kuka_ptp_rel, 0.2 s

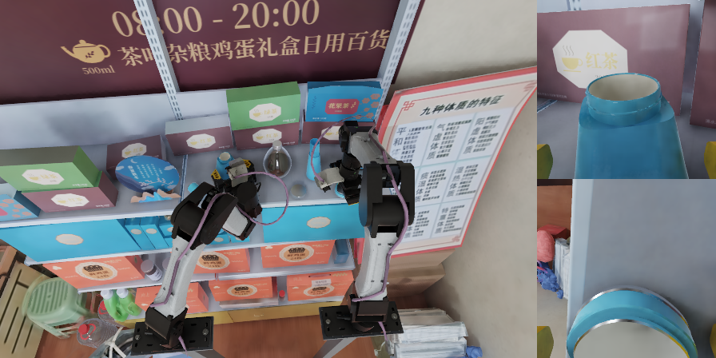R joints -4 117 90 -64 0 -105, 381 -276 12, -1 0 -100, 98 19 -1, 86. L joints -35 135 58 80 -58 4, 477 90 41, 92 39 3, 39 -92 -2, 82. Camera -153 -19 867, 57 -2 -82, -7 -100 -3

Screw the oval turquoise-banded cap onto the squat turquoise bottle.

R: PTP_REL {A1 0.17, A2 0.01, A3 -0.02, A4 0.01, A5 0.00, A6 0.17}
R: GRIP(85.3)
L: GRIP(78.5)
